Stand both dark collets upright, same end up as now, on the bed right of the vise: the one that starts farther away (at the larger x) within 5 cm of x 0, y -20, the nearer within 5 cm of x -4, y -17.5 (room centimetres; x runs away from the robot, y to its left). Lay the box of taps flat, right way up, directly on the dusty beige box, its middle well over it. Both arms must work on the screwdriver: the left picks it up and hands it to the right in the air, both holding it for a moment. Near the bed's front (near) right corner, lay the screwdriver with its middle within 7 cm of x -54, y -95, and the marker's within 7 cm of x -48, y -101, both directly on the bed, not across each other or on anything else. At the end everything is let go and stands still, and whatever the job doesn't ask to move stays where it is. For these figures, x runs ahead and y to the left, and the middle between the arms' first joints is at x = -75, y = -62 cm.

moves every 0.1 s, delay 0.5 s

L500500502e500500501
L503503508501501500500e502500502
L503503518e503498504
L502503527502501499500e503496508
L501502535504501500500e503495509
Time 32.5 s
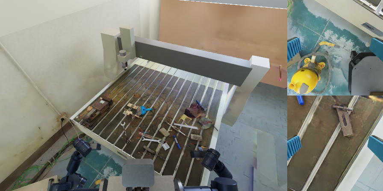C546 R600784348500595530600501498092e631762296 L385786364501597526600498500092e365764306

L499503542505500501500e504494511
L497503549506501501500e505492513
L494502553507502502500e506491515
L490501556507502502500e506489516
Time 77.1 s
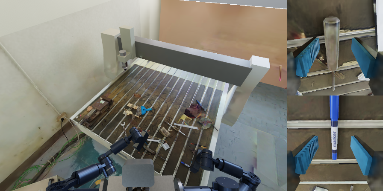C546 R588804335491599505449500414044e654738296 L495808378529596502554482582043e424741329

L500504500
L500503500e497497504
L500502500500501500460e497497504
L500500500500501500460
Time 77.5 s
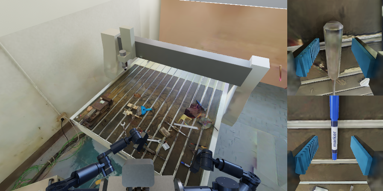C546 R588804335491599505449500414044e654738296 L495812378529596502554482582043e422741330

L500500500500500500476
L500500500500500500478
L500500500500500500478
L500500500500500500478
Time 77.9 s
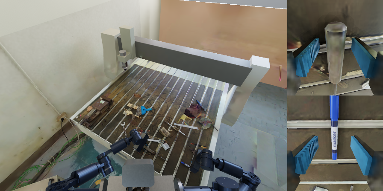C546 R588804335491599505449500414044e654738296 L495814378529596502554482582024e422741330

L500494500
L500488500
L500486500
L500486500
L500487500
L500487500
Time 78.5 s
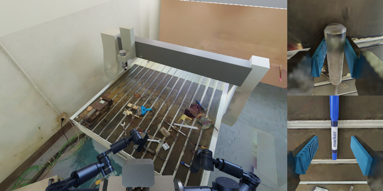C546 R588804335491599505449500414044e654738296 L494814378529596502555482582023e422741330

L500492501
L500498501
hold
hold
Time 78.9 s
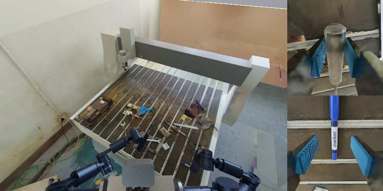C546 R588804335491599505449500414044e654738296 L495808378529596502555482582023e421739331

hold
L506495489500501500490e501503498
L517483466500505500490e505508493
L521476450500508500490e508510489
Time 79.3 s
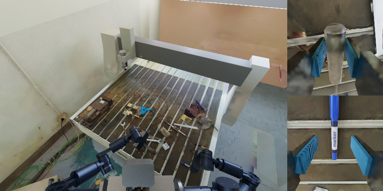C546 R588804335491599505449500414044e654738296 L495805378529596502555482582023e421739332

L515481459500507500490e507508491
L506492483500503500490e503503496
L502498497
hold
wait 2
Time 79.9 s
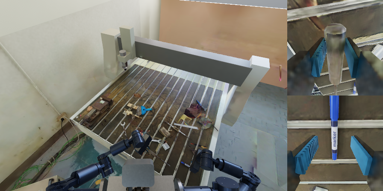C546 R588804335491599505449500414044e654738296 L502798364529596500560482577023e423741329

R495500503e497502505
R481500509500502502500e488507516
R462498517500504504500e477512528
R445496522499504505500e465514541
R432491524499504506500e454511549
R423485523500504505500e445504552
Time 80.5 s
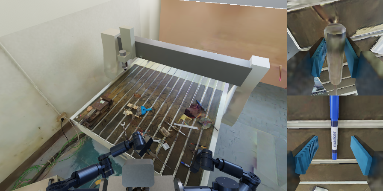C546 R587803336491599505448500414044e651739299 L503797361529596500562482576023e424742328

R419480520501503503500e437496553
R420476515502503502500e433488549
R425473509503502501500e433482541
R434474504504501499500e437478532
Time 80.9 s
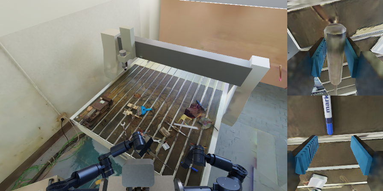C546 R565802345485599505442495419044e637742313 L503797361529596500562482576023e424742328

R446477500504501498500e444478523
R461482497503501498500e458482514
R477490497e476489507
R491496499e492496502
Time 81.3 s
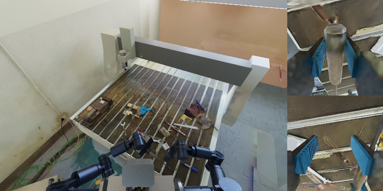C546 R535794350482598507438494422044e614740331 L503797361529596500562482576023e424742328

R498499500
hold
hold
hold
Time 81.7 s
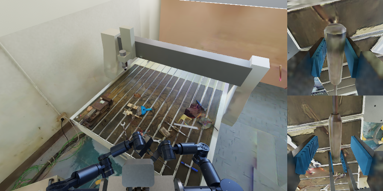C546 R515785350484598512436499423044e593733340 L503797361529596500562482576023e424742328

R501505501501500500500
R503510503
R503509503e499520490
R501508502e495524487
R499509499
R500508499
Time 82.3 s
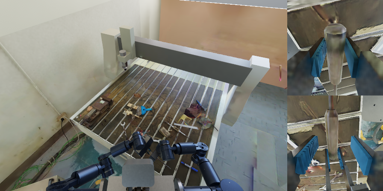C546 R514785350485598513436500423044e591733340 L503797361529596500562482577023e424742328

R500507500
R500507500e496515490
R500507500e495517489
R499506499
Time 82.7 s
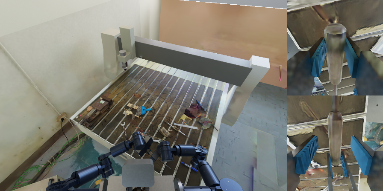C546 R515789351485598513436500423044e591738337 L503797361529596500562482577023e424742328

R500505500
R500505500
R500504500
R500503500e498509493
